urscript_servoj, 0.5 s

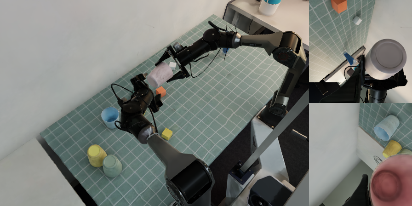R joints 19 100 -76 73 46 36, 390 -5 240, 31 84 -44, -73 -9 -67, 73. L joints -6 84 -64 -68 51 -42, 360 96 270, 45 -78 -44, 74 4 67, 86. Camera -30 456 985, 39 -38 -84, -69 -72 0
servoj([0.3305, 1.7442, -1.3233, 1.2715, 0.7961, 0.6320]) # right
rq_move(69) # right
servoj([-0.1021, 1.4675, -1.1115, -1.1933, 0.8862, -0.7345]) # left
rq_move(36) # left

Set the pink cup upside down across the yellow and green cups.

servoj([0.3272, 1.7375, -1.3276, 1.2881, 0.7831, 0.6248]) # right
rq_move(86) # right
servoj([-0.2105, 1.6271, -1.1942, -1.3227, 0.8084, -0.6159]) # left
